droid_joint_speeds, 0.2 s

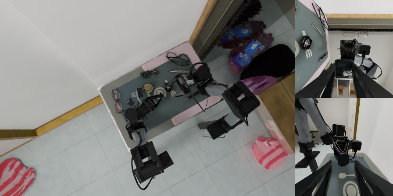R joints 7 102 33 70 -81 1, 295 -24 167, 2 100 1, 100 -2 0, 54. L joints -9 98 30 60 74 -83, 296 23 151, 13 -99 -4, 3 -3 100, 40. Camera 193 158 1288, 11 -7 -99, -50 -86 0

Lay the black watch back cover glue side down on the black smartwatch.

[0.00, 0.01, -0.01, 0.03, 0.00, 0.02, 0.46, 0.00, 0.18, 0.09, 0.44, 0.15, -0.22, 0.62]
